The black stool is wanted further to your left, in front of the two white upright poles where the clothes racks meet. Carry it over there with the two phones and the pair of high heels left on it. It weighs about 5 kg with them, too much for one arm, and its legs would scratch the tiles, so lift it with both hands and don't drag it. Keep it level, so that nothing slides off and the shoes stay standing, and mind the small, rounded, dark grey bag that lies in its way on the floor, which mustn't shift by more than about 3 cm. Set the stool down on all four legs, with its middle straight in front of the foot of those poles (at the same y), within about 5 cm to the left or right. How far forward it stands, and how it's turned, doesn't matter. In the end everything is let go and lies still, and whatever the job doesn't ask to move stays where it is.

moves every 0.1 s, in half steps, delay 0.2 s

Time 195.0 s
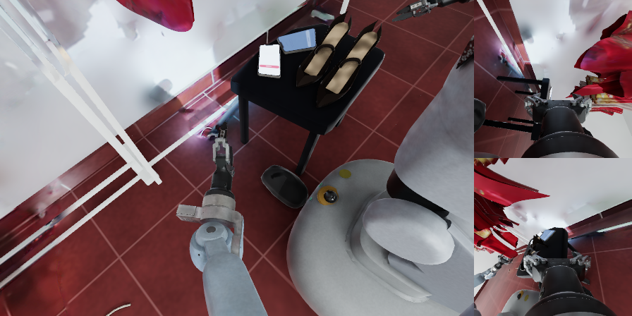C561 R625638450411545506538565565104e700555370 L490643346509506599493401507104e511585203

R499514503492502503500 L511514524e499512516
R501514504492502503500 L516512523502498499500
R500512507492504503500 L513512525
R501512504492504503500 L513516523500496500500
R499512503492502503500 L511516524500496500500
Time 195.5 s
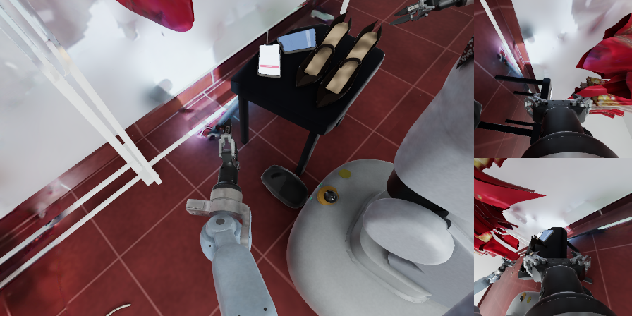C561 R624641451410544506538570560104e699557372 L493646351507506600491401506104e512589207

R499510503e493496515 L511512516
R499510506494502502500e494496516 L511514516499496498500
R499512503494502502500 L509512520500494500500
R501514502492504503500 L518512522
R498512501492504503500 L516516520501496502500
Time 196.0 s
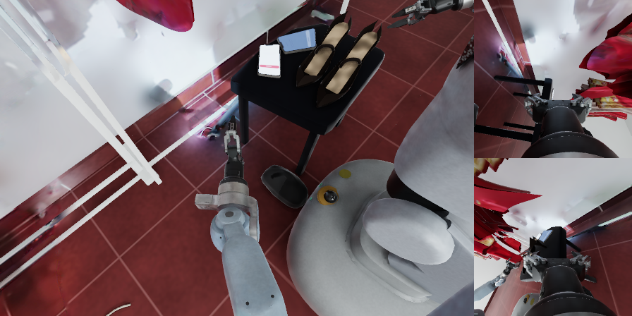C561 R624644452409542505537574556104e697559375 L495649356503506600491401506104e514593210

R498514501492504503500 L512516521
R498512504492504503500e490502517 L518516522500496500500
R499512503492504503500e488500518 L515516521500494500500
R501510502 L513512515
R498510501494502502500 L513514515499498503500
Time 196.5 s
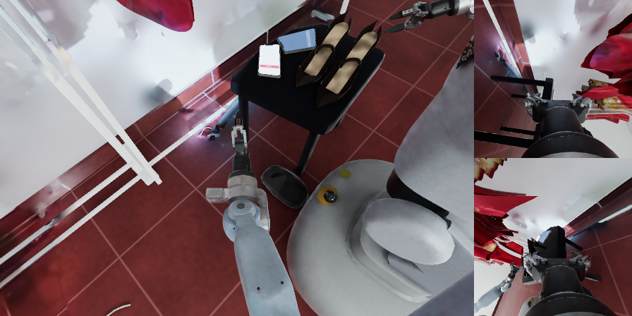C561 R623647452408540505537579549104e695561377 L498652362499505600491400504104e517598214

R497510502492502503500 L511516519499496506500
R497514502492502503500 L519514524501496504500
R499514503492504503500 L518514522501494504500
R499512503492504503500e490502514 L514514520499494503500
R498510501492502503500e490498517 L515514519499496503500
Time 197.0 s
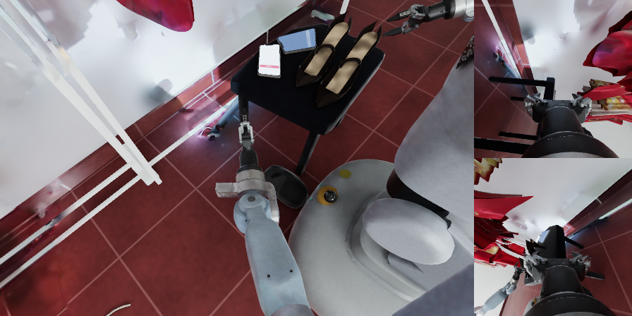C561 R622649452408538504536583544104e692563379 L501655367495504600494400504104e520602218

R498512501494500499500 L513514515
R499510503496502501500 L513512515499498503500
R499506503497502502500 L508508512e517512510
R500506500496502501500 L508506512499496503500e518512509
R498506501496502501500e494496512 L506508508498496504500
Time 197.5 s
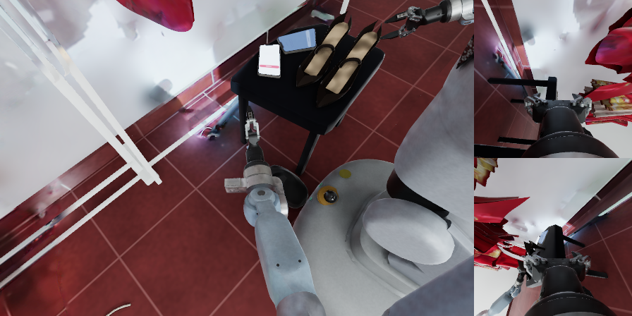C561 R622651452407537504535585539104e690565381 L504658371492504600497400504104e523605221

R498506501497502502500e492496513 L510508510498498504500
R500508500496500501500 L508508512499498503500
R500506500 L510506510499498503500
R498504501498502501500 L506506508
R500506500 L505504507499498503500
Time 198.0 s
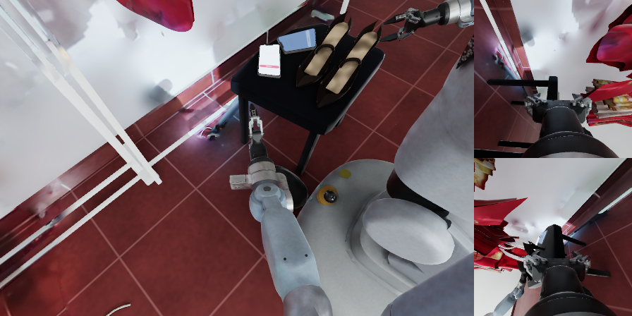C561 R621653452406535504534587535104e689565383 L506659374489505599500400505104e526607224

R500506500496502501500 L506506508
R498504501e492494513 L507506507499498503500
Re493494515 L507506507
R500506500497500499500 L507504507499498503500
R501504502 L507506507
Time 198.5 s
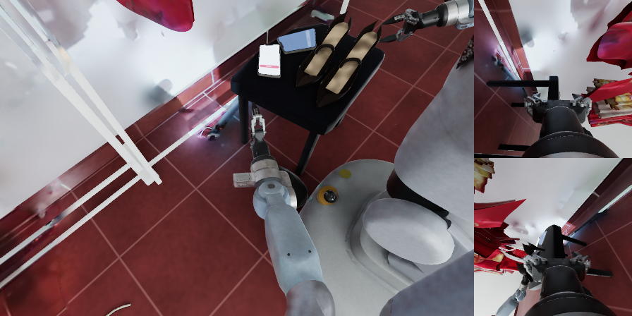C561 R621654452406534504534588532104e688566384 L507660376487504599502400505104e527609225

R500504500497500502500 L507506507
R500504500 L506508505499498503500
R499504503e494496509 L505506507
R500504500497502499500e497492509 L507504507
L504502502
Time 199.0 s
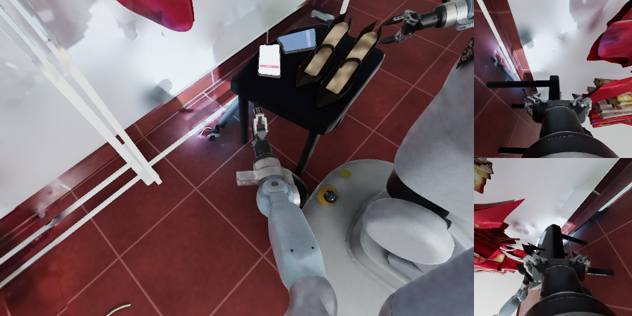C561 R620655453406533504533589530104e686567385 L508661378486504599504400505104e529610227

hold
hold
hold
R490504500 L502502511
R480506499500498500500 L504502519
R472504498499496503500 L503502525503500501500
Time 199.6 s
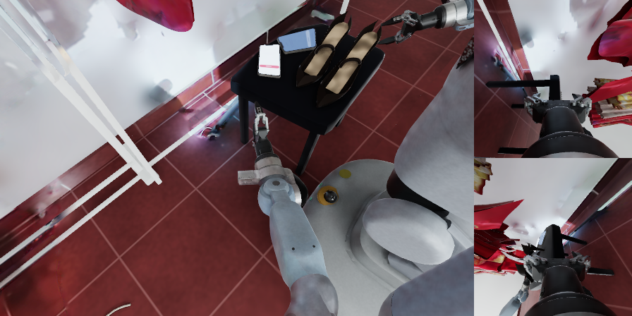C561 R620655453406534504534590529104e686566386 L509662378486504599504400505104e529610228

R470506499499496503500 L501502526
R471506500498496501500 L503506525502500499500
R478504500 L501502519
R478506500501498502500 L501502519
R473508497499496503500e485506513 L502502523503500498500
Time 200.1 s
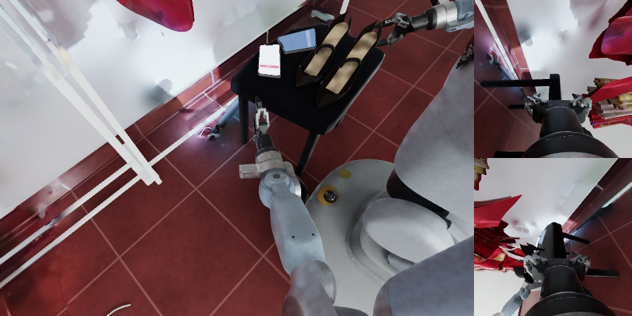C561 R614657452406533500532590530104e683569387 L510662384485503599504400503104e530612234

R470508499e483504517 L504502527
R481506501 L503504518
R481506501500496500500 L501502516
R474506498 L503502522501500497500
R470504502499498503500 L504502527
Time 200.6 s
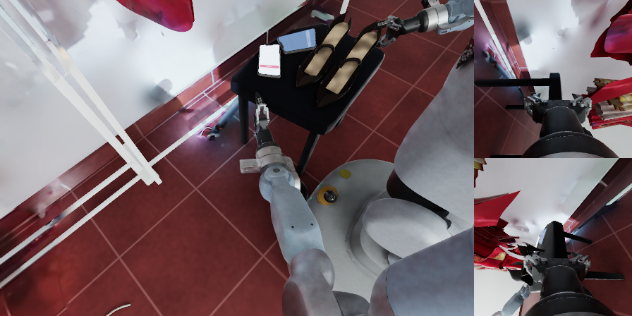C561 R608659451405533498530590530104e681570389 L510663389485501599503400502104e531613239

R477506499 L501502519503500498500
R477504502498496501500 L500502517
R478508500 L501504519
R475504503 L502500520501502497500
R479508498498498501500 L503500518
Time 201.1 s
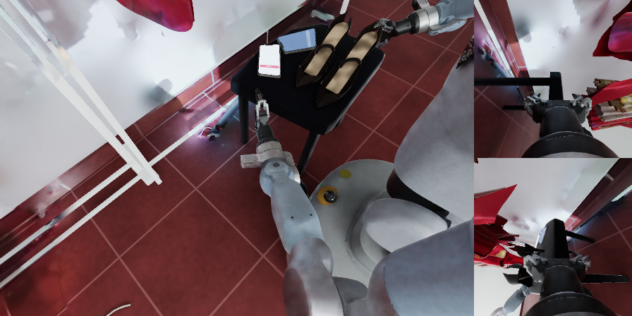C561 R603661450405532494529591530104e677573390 L511663393485500599501400500104e532614243

R477504499e485502513 L500502514
R480504502e487496514 L500500514
R486506500 L500500514
R484504499 L501500512
R484502499 L502500511
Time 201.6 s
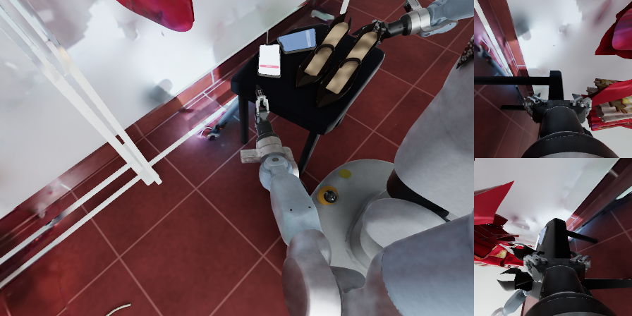C561 R597662450405532493528591529104e674574392 L511663398486500599500400500104e532615247

R486502497 L501500509
R487502499 L501500509
R491500501501500502484 L502500506502500499460e488496508
R494500502501500502484 L502500503502500499460e489496505
R498500501501500502489 L500502500499500503460
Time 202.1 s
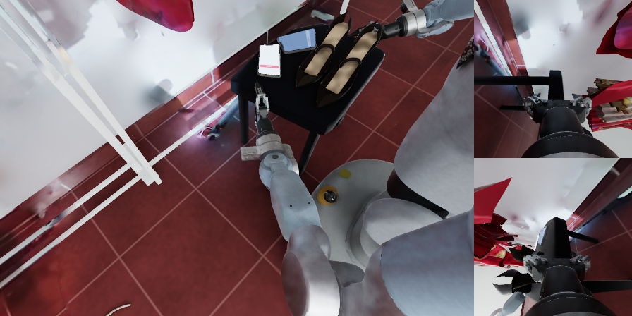C561 R594663450405531493528591530102e674575392 L511663400486500599500400500099e532615249

L497502499498500501460
Re499492506 L497500499500500500460
Re499492506 L497498499500500500460
L498500501500500500460
L498500501500500500460
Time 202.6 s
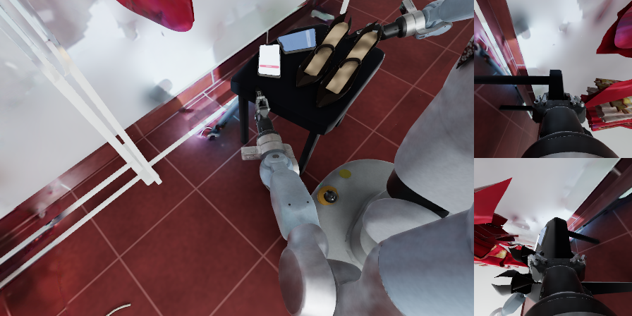C561 R594663450405531493527591530089e673575393 L512663400486500599500400500050e531615250

hold
R499496503 L498496501
R499496503 L497492502
R499494503 L498490504
R497492502 L498486504501498502490
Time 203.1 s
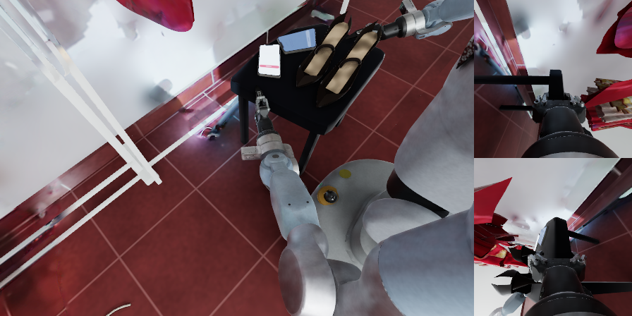C561 R594663450405531493528591530089e673575393 L512663400486500599500400500050e530615250

R497492502 L498484504
R497490502 L497480507502500503490
R498488504 L497476507e484494499
R496486505e502484511 L498474508
R496486508e501482512 L498470511
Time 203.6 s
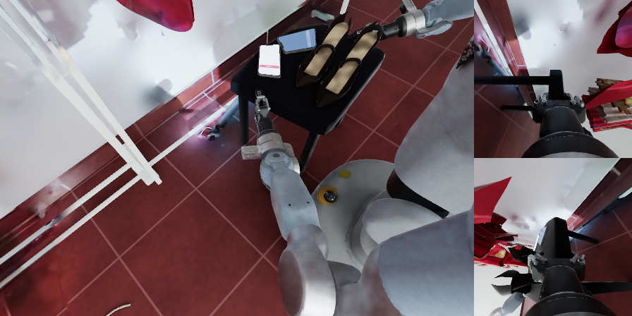C561 R594663450405532493528591530089e673574393 L512664400486501599501400502051e530615249

R496484508 L498468511
R494482509 L499464513505500504490
R494482509 L499464513505500504490
R495482511 L498464511507500503490
R495482511 L499464513508500502490
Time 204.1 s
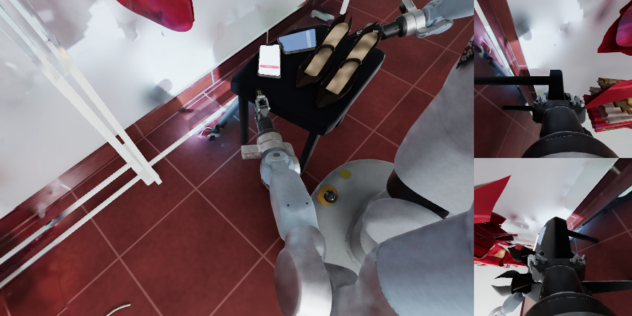C561 R594663449406533492529591530090e673572394 L512664400486503599502400504052e528614248

R495482511 L499464513508500502490
R495482511 L499464513508500502490
R495482511 L499464513508500502490
R495484511 L498466511507500503490
R497486509 L498468511507500503490
R496490508 L497472509506500501490
R495490506 L497478509
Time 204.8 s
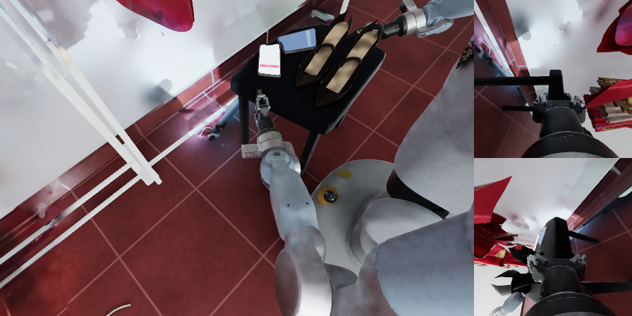C561 R594663450406532493529591530091e674572395 L512663400486503599502400504051e528614248

R496492505 L497480507
R497494502 L496484505
R498496501 L498486504
L498488504
L498490504
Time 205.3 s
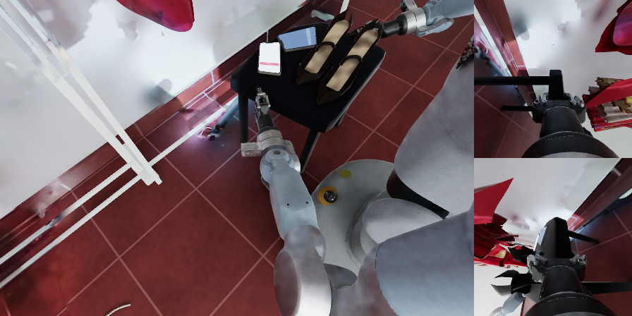C561 R594662450405532493528591530091e673572395 L512661401486502599503400503051e528614248

L499492503
L499494503
L499494503
L499494503
L501496502
hold
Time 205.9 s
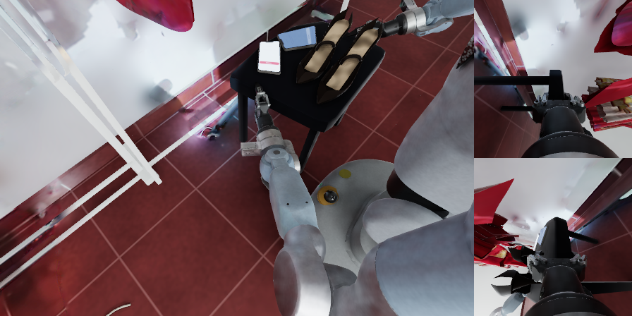C561 R593661451405531493528591530091e674572395 L511660401486501599503400502050e528614248

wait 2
R499496498 L501496502
R499492498 L501492502
R499488498 L500486500
R499486498499500498507 L502486499
R501482497 L502484499
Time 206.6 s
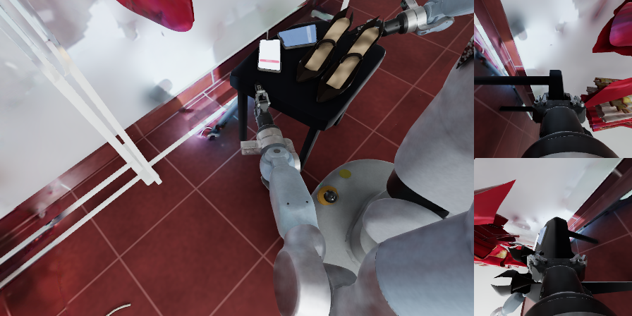C561 R593660451405531493528591530092e674570395 L511658401485500599503400501050e528614248

R501478497 L503480498
R499472496 L502474496
R499468496498498501500 L502472496
R501466497497498502500 L502470496
R501464497 L502470496
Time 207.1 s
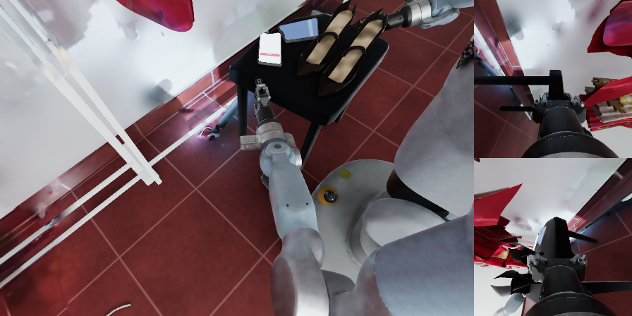C561 R593654451405531493528591530092e678564396 L511652402486500599503400501050e526613245

R502464496495500503500 L502470496
R501464497 L502470496
R501466497495500503500e502466511 L501470494
R502464499495500503500 L501470497
R503466498495498503500 L501470497
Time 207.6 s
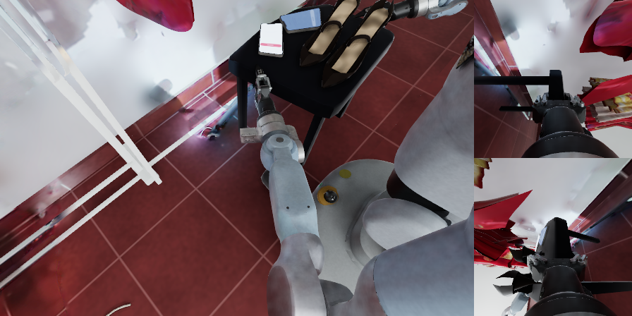C561 R594644451404528493525593527092e680556397 L511643402486500599503400501050e524612242

R503466498495498503500 L501470497
R502466496495500503500 L499470496
R502464496495500503500 L499468496
R498462494495500503500 L495466493497500502490
R495462493495500503500 L492466491e503498483
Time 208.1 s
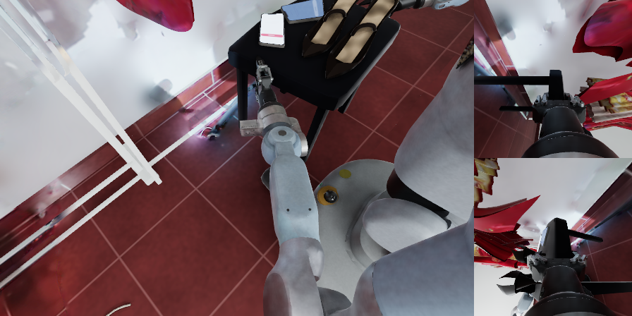C561 R594636452403525492522595524092e681549399 L511635402486501599502400501050e523611240

R491462487495498503500 L488466486e504498481
R486462483 L484472480
R484466477497500502500 L480476475
R483470473 L481478472
R485480471 L482484474
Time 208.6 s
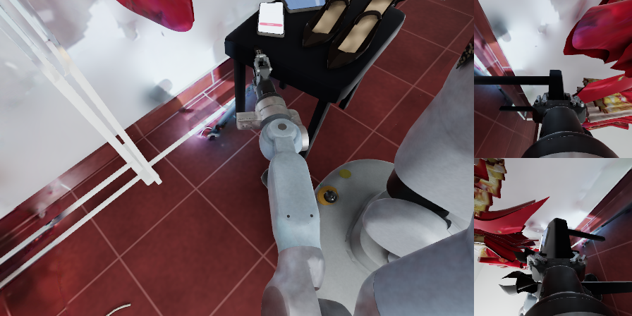C561 R592624449403521491519596521092e680538401 L509624399486500599503400501050e521609235

R485484471 L482490474
R490492478 L485496479
R493496483 L491502484
R499504491 L496510491
R502506492 L498512494
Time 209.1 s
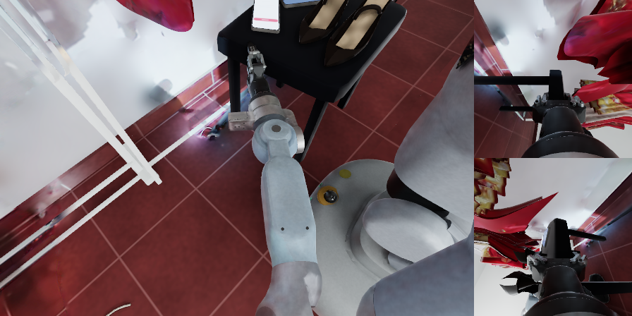C561 R588618445402520491518596520092e678528404 L505618394486500599503400501050e519606230

R501506494 L499512496
R502506496 L499512496
R502506496 L499512496
R502504496 L499512496
R502504496 L499510496
R501504497 L498510497
L499508498
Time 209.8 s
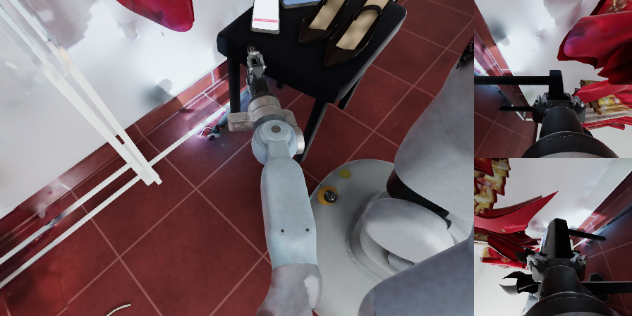C561 R588618444403521491519596520093e678527404 L505618394486501599503400501050e519606229

L499506498
L497506499
L497504499
L497504499
R497500495 L493504493
R492500488498498501500 L489504488
R486500483 L485500481
R481500484 L483496475
R477496484 L482494474503496501490
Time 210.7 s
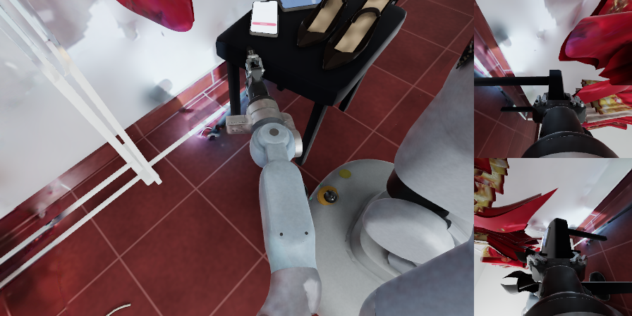C561 R587619442403521490519596519093e678526404 L504620392486502599504400503051e518605228

R482496488501498502500 L485492479
R482498488 L488494479
R479496488501496502500 L485492474502496499490
R476494487 L483490473
R475494488499498503500 L482490474502496499490
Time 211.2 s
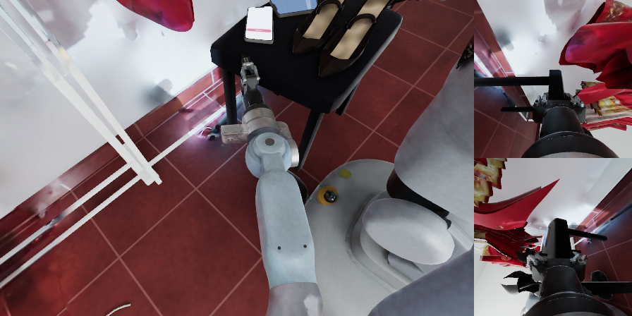C561 R583619437403521488518596519093e677526404 L500620386484502599504400503051e518603223

R476496487499496503500 L482492474502494499490e514496478
R476494487 L483492473503494498490e516498477
R476496487501498502500 L483492473
R480496489 L485490481
R480494489499498503500 L485486481503496501490
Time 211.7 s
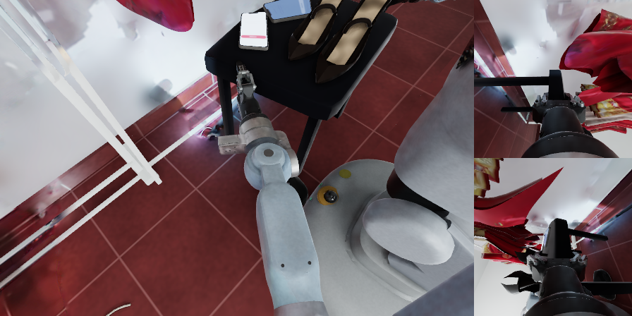C561 R578619434403520485517597519093e678527404 L497620380481503598504400503051e520601217

R478494489 L482488478
R476496483499496503500 L480490475
R475496481 L480490475503496501490
R476494483 L482490474
R475494481499498503500 L481490472502496499490
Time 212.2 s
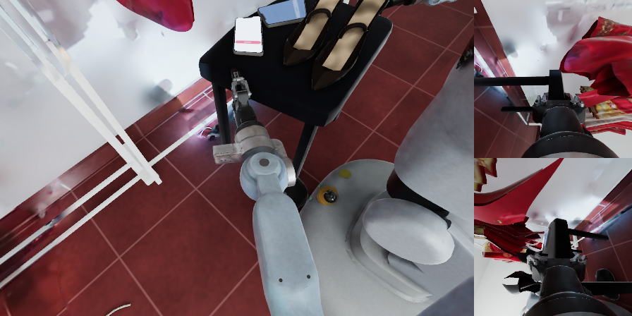C561 R573619429403519483516597518093e678529404 L493620374480502598504400503051e519598212

R475494481 L479490473e510492479
R479494488 L485490481e511496485
R480494485 L483490483
R477494482499498503500 L481490479
R476492475 L476490475
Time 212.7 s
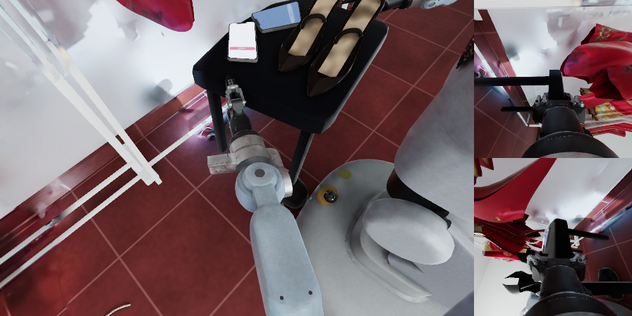C561 R569619425404519482516597518093e679530403 L490620368478503598503400504051e520596208

R476494475 L476492475
R476494475 L476492475
R476494475 L476492475504496499490
R476494475499500503500 L476494475
R481494479 L480494482
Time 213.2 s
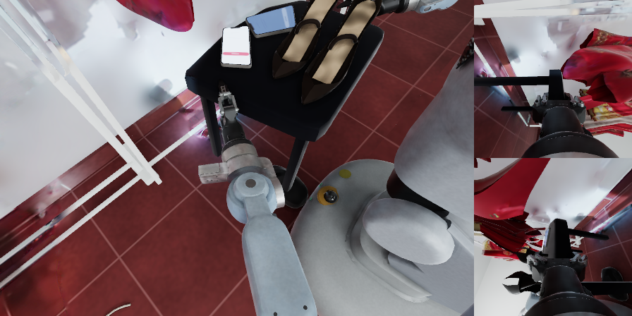C561 R564619420404518481515597518093e679530403 L486620362478503598504400503051e519592204

R480496475 L477492482
R477496474 L475492478
R474494469 L473492475
R474494469 L473490475
R474494469 L473490475
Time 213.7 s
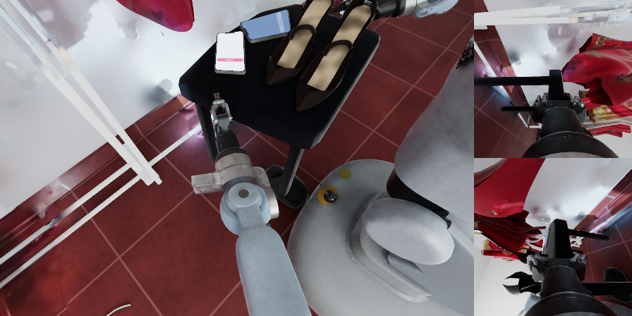C561 R560619415403518482515597518093e679531403 L482620357477502597503400503051e519589201

R474494469 L473492475
R474494469 L473492475
R480492475 L477492482e506494491
R480492475 L477492482e506496491
R476494473e507520493 L475492478
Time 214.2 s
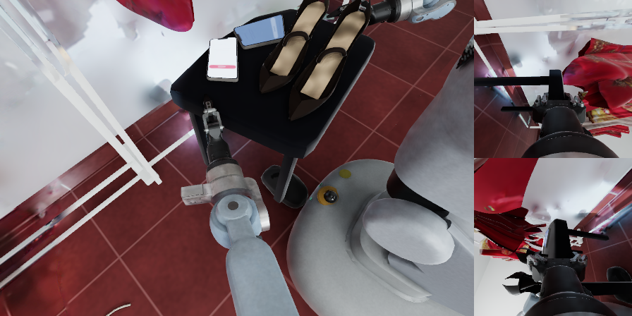C561 R556619410403518482515597518093e679532403 L477620352477502597504400503051e518585198

R473494468e509524492 L472492473
R475492464 L473492475
R478494464 L475496474
R477494463 L475496474502500496490
R475492464 L472494473
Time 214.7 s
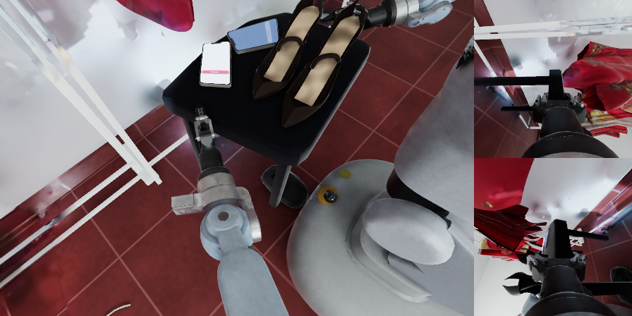C561 R551619405403518482515597518093e681535402 L473620347477502597504400503051e518583195

R478490472 L475490481
R478488472 L475488481e505496494
R476490468 L474490477e506494491
R472490463 L469492473
R472488463 L469492473
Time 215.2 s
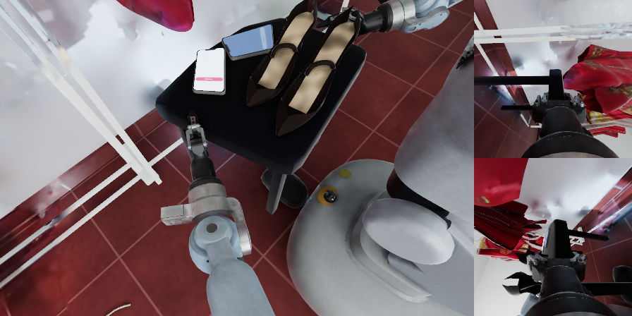C561 R548619400403519482516597517093e681539401 L469621342478503598502400503050e517580193

R472486463499498506500 L470490474
R472486463499498506500 L470490474
R474486462 L471492472
R479486466 L475492478
R477488467 L475492478
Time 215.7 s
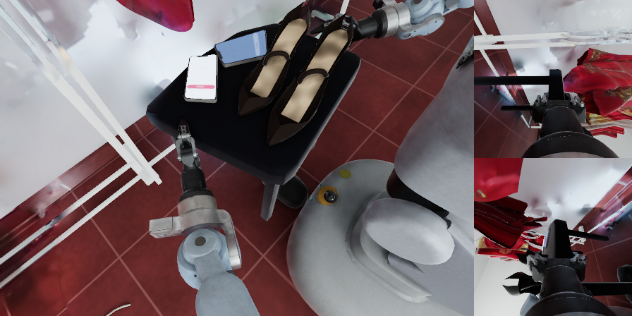C561 R543620395403518482515597517093e682544399 L465621336478502598503400503050e517577191

R473488468499496503500 L475492474503494498490
R469486463498494504500 L471492469503494498490
R469484463499494506500 L470490470504494499490
R471486462499494506500 L471488472
R471486462498494504500 L471490472
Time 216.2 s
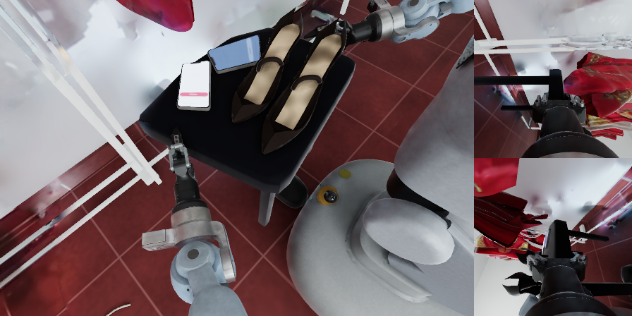C561 R538620391404518481515597517093e683549397 L461622331477502597502400503050e517574189

R471486462499494503500 L470490470502496499490
R474484467 L474490477
R474484469499494506500 L476490475504494499490e509496492
R470484470498494504500 L475492471504492499490e510496490
R468486468498494504500 L473492468502492499490
